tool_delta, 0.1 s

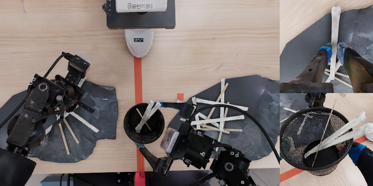R 14 578 -65, -83 40 38, 41 0 91, 87. L -180 686 5, 2 100 3, 86 0 -52, 8. Camera 706, 0 100 1, 100 0 0

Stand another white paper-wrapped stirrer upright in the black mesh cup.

R500500500500500500459 L500502472498510501492
